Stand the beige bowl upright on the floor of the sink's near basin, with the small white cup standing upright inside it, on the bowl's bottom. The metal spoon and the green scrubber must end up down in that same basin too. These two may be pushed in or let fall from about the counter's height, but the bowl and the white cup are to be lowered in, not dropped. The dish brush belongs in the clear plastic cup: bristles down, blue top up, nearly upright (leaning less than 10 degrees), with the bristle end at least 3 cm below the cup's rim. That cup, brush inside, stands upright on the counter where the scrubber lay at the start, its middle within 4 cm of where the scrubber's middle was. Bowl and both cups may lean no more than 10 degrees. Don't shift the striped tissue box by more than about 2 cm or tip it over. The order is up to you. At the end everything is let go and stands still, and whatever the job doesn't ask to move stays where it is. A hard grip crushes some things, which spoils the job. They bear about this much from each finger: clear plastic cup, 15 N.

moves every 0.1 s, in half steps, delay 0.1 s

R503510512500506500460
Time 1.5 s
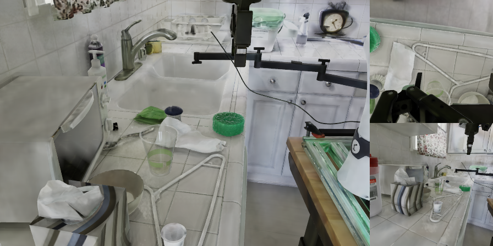C528 R525553405501600497493497400090e643470405

R504522524500510500460
R508544553500522500460
R510560577501532502469
R516584605503544503479
R519600623505552502489
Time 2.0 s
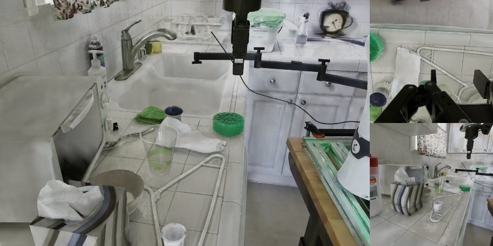C528 R526559411502600496483497402051e643470404

R524610634505556502500
R524614638504558500500
R524616638504560500500
R522616639504560500500
R522612633504558500500
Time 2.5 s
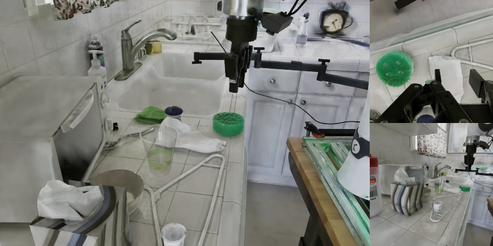C528 R531581437499600497447497415045e635468403

R520610629505556498500
R517594613505548498500
R513580597505540496500
R509560575504530498500
R503544560504524498500
